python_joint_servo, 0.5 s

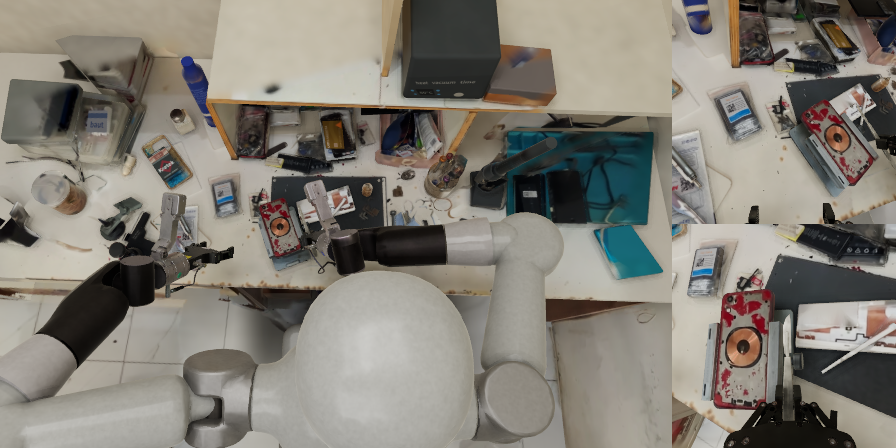R joints 81 15 -102 -104 135 6 -60, 368 121 94, 39 37 -85, 39 -90 -21, 10. L joints -22 119 55 -128 -108 18 -6, 309 343 149, 48 -31 -82, -20 -95 24, 69. Camera 54 47 1168, 31 1 -95, 4 -100 0
right.servo_j([1.408, 0.262, -1.775, -1.816, 2.353, 0.105, -1.040])
right.gripper.move(0.010)
left.servo_j([-0.382, 2.073, 0.956, -2.240, -1.883, 0.310, -0.102])
left.gripper.move(0.069)

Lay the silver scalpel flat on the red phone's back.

right.servo_j([1.337, -0.015, -1.625, -1.387, 2.474, 0.429, -1.076])
right.gripper.move(0.006)
